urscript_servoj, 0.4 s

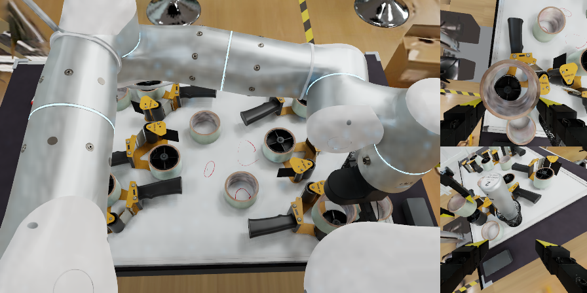R joints -123 92 -50 101 -23 32 -12, 566 -507 175, 0 47 -88, 86 -44 -24, 86. L joints 138 2 -42 102 90 4 74, 441 -299 142, 0 5 -100, 99 12 0, 84. Camera 156 -15 894, 51 -1 -86, -2 -100 0
servoj([-2.1522, 1.6002, -0.8752, 1.7686, -0.3930, 0.5606, -0.2137]) # right
rq_move(2) # right
servoj([2.4039, 0.0292, -0.7342, 1.7717, 1.5693, 0.0695, 1.2849]) # left
rq_move(10) # left

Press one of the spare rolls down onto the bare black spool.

rq_move(0) # right
servoj([2.4133, -0.0485, -0.7579, 1.7130, 1.6034, 0.0593, 1.2846]) # left
rq_move(116) # left
